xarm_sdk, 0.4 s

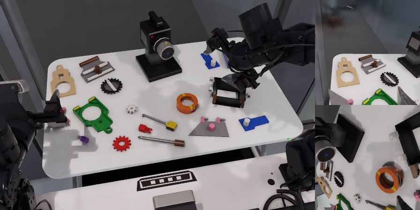R 280 -181 166, 61 30 -73, -54 -52 -67, 76. L 243 257 177, 97 -22 -14, -20 -97 16, 88. Camera -271 78 698, 64 -12 -76, -19 -98 0
right.set_servo_cartesian([280.3, -181.2, 166.4, -137.6, -9.0, -54.2])
right.set_gripper_position(739)
left.set_servo_cartesian([243.1, 257.2, 176.9, 130.9, -78.1, 36.9])
left.set_gripper_position(850)

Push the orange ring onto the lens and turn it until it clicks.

right.set_servo_cartesian([284.1, -166.2, 153.2, -145.4, 5.2, -64.9])
right.set_gripper_position(725)
